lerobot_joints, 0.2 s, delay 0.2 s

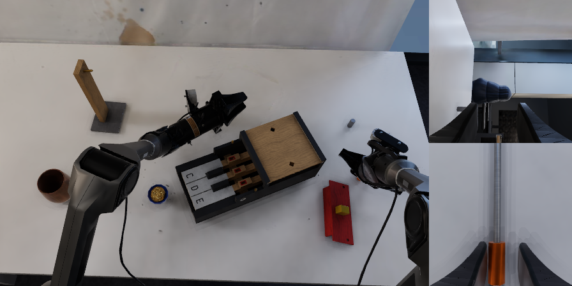R joints -11 109 -50 -33 20 61, 360 -378 19, 30 -25 -92, -62 -79 1, 25. L joints -24 140 -83 41 -61 -115, 507 -42 118, 54 -84 0, 0 -1 100, 33. Camera -7 6 875, 46 2 -89, 3 -100 0
{"right_j1.pos": -11.3, "right_j2.pos": 108.7, "right_j3.pos": -50.2, "right_j4.pos": -33.2, "right_j5.pos": 20.0, "right_j6.pos": 60.9, "right_grip.pos": 26, "left_j1.pos": -24.4, "left_j2.pos": 139.6, "left_j3.pos": -83.5, "left_j4.pos": 40.5, "left_j5.pos": -60.9, "left_j6.pos": -114.7, "left_grip.pos": 33}

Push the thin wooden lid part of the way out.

{"right_j1.pos": -8.3, "right_j2.pos": 95.9, "right_j3.pos": -51.5, "right_j4.pos": -14.9, "right_j5.pos": 33.4, "right_j6.pos": 34.0, "right_grip.pos": 17, "left_j1.pos": -24.4, "left_j2.pos": 139.6, "left_j3.pos": -83.5, "left_j4.pos": 40.5, "left_j5.pos": -60.9, "left_j6.pos": -114.7, "left_grip.pos": 32}
